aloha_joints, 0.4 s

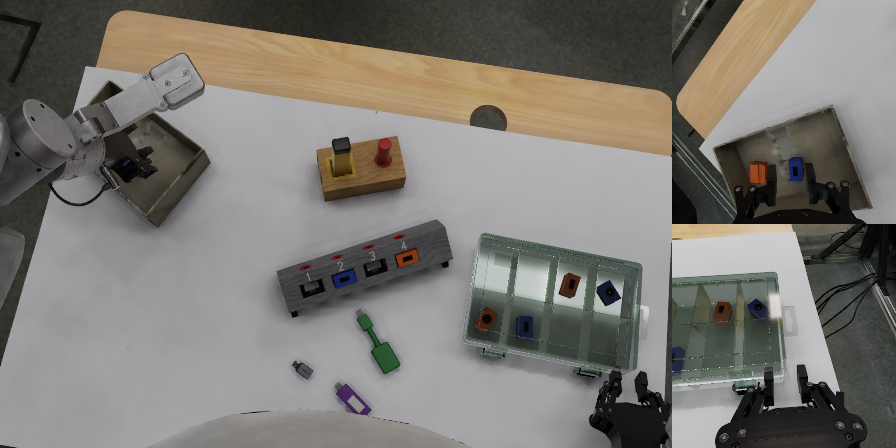R joints 4 72 -92 -111 49 -42 -57, 232 -310 48, 84 -3 -54, -4 -100 0, 22. L joints 2 35 6 -108 34 53 -62, 404 309 97, 41 -7 -91, -68 -69 -26, 27. Camera 134 17 944, 24 4 -97, 18 -98 0
[0.039, 0.613, 0.109, -1.880, 0.585, 0.925, -1.085, 0.38, 0.066, 1.254, -1.614, -1.939, 0.854, -0.734, -0.998, 0.32]

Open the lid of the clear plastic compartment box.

[0.039, 0.613, 0.109, -1.880, 0.585, 0.925, -1.085, 0.38, 0.056, 1.230, -1.600, -1.905, 0.731, -0.790, -1.078, 0.29]
